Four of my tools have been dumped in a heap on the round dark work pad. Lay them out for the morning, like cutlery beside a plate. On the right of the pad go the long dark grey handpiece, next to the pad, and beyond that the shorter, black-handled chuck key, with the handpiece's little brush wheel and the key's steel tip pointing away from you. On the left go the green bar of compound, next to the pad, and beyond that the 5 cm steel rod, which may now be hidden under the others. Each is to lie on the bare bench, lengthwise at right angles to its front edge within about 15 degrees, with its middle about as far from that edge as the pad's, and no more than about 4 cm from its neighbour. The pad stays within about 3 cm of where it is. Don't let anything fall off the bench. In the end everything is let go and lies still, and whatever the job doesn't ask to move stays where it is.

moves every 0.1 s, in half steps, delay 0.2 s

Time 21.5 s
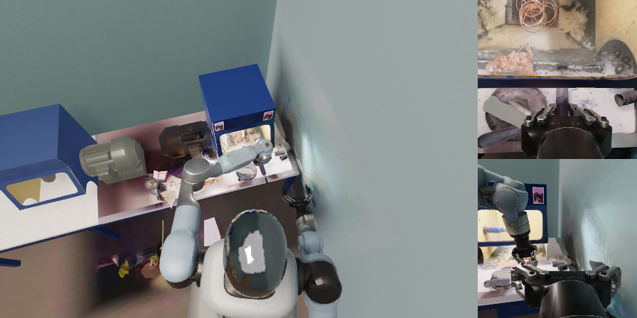C564 R565790363493523597600498507104e571771198 L528833408505598520597491524025e452732346

L503506495498498499512
L501504498500500500510
L499504497
L500504496
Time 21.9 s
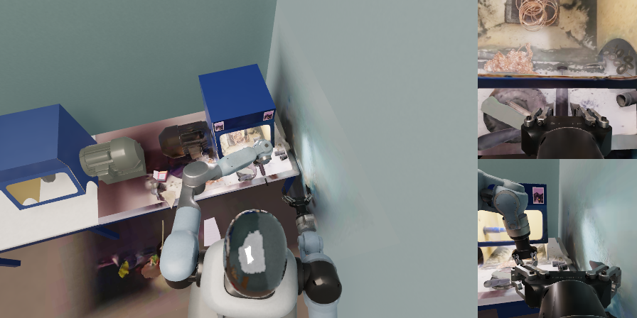C564 R565790363493523597600498507104e571771198 L529834407505598519596490524034e452737345

L500504496
L500504496
L498484492
L497464489
L499442493
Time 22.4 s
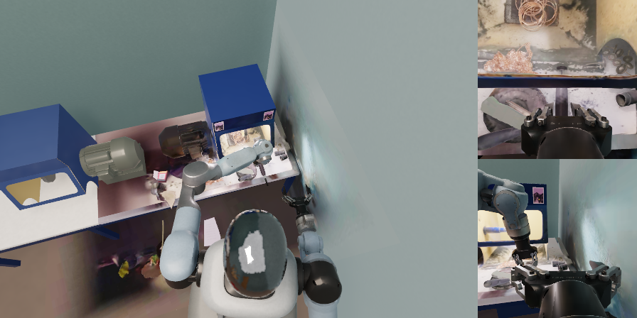C564 R565790363493523597600498507104e571771198 L529834407505598519597490524035e452737345

L503434495e483494502
L504458498e489504499
L507488495
L499506493
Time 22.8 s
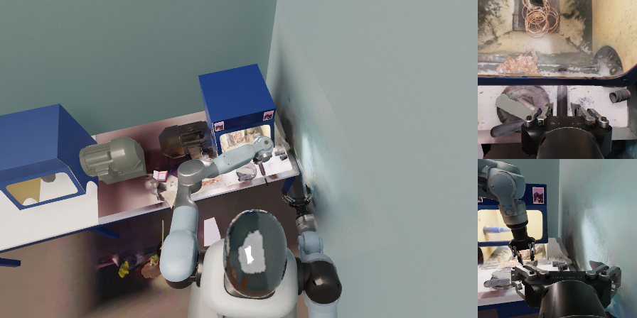C564 R565790363493523597600498507104e571771198 L528823406505598520597490524035e448735346

L498506496
L499502497
hold
hold
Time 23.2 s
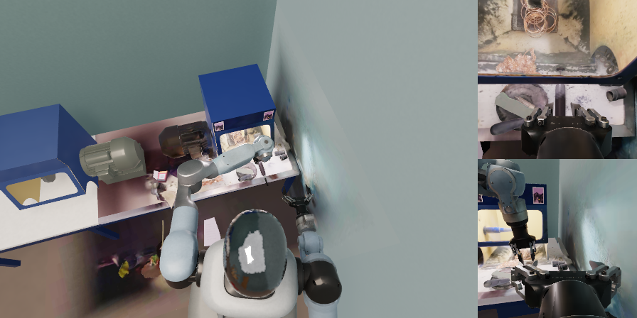C564 R565790363493523597600498507104e571771198 L528823406505598519597490524035e447735345

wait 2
L490502494500512500508
L482502487499524502508
L473502483499532502506
L477498480498536499500
L473496483500538500500
L473496483501538498500
